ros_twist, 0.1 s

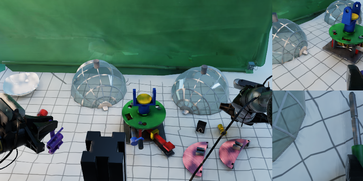R 462 -331 43, 55 -24 -80, -39 -92 1, 14. L 281 209 175, 73 -63 -26, -66 -75 -1, 10. Camera -228 -36 718, 76 5 -64, 6 -100 0

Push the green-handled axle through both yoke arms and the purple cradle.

right_twist: {linear: {x: 0.027, y: 0.019, z: 0.049}, angular: {x: -0.06, y: -0.09, z: 0.35}}
right_gripper: {position: 0.007}
left_twist: {linear: {x: 0.028, y: -0.029, z: 0.021}, angular: {x: 0.28, y: -0.22, z: -0.26}}
left_gripper: {position: 0.000}
